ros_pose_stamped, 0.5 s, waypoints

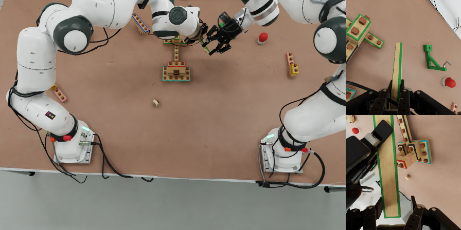R 388 -133 225, -44 74 -51, -28 -65 -71, 56. L 498 -101 176, 42 -32 -85, 42 -76 50, 17. Camera -307 -3 1138, 36 2 -93, 5 -100 -1
right_pose: {position: {x: 0.3876, y: -0.1335, z: 0.2250}, orientation: {x: -0.868, y: 0.032, z: 0.269, w: 0.416}}
right_gripper: {position: 0.0556}
left_pose: {position: {x: 0.4977, y: -0.1012, z: 0.1757}, orientation: {x: 0.923, y: 0.268, z: 0.164, w: 0.223}}
left_gripper: {position: 0.0165}

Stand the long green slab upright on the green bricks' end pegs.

right_pose: {position: {x: 0.3912, y: -0.1308, z: 0.2284}, orientation: {x: -0.868, y: 0.030, z: 0.268, w: 0.417}}
right_gripper: {position: 0.0555}
left_pose: {position: {x: 0.4931, y: -0.1036, z: 0.1698}, orientation: {x: 0.924, y: 0.268, z: 0.160, w: 0.221}}
left_gripper: {position: 0.0001}
